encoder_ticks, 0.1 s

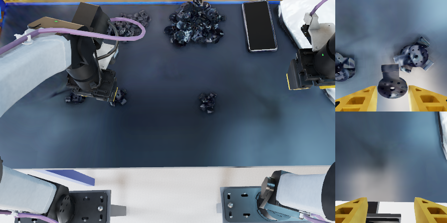R joints -18 84 68 -74 0 -18, 232 -304 144, 0 -1 -100, 1 -100 1, 45. L joints -18 93 57 -52 0 -3, 262 148 58, 3 -1 -100, -25 -97 0, 27. Camera -12 -23 701, 33 2 -95, -2 -100 -3
1847,3006,2821,1207,2050,1843,45,1848,3108,2693,1458,2045,2014,27

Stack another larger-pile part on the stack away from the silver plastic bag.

1847,3006,2821,1207,2050,1843,45,1789,3138,2745,1413,2047,2046,21
